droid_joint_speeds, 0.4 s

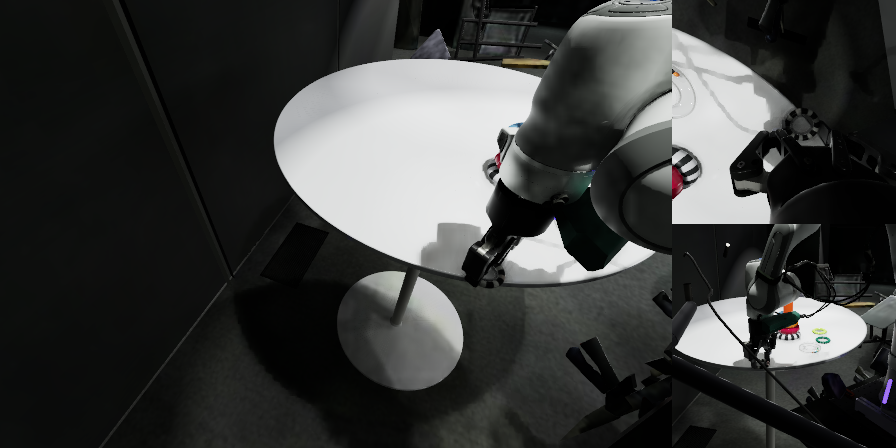R joints 28 21 -3 -141 3 162 9, 433 202 10, 1 0 -100, -25 97 0, 60. Camera 265 536 423, 62 -29 -73, -42 -91 1

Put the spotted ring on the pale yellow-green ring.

[-0.15, -0.26, -0.10, -0.07, 0.00, -0.18, -0.24, 0.55]
